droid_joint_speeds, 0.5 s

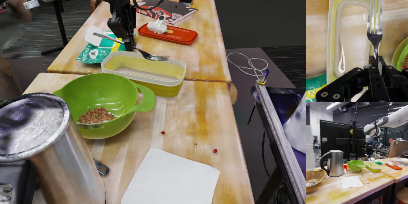R joints 16 7 -19 -102 7 98 6, 550 -1 144, -18 8 -98, 20 98 5, 7. Camera 456 563 439, 5 -76 -65, -100 -6 0

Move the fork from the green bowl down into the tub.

[-0.03, -0.01, -0.02, -0.06, 0.01, 0.00, 0.01, 1.00]
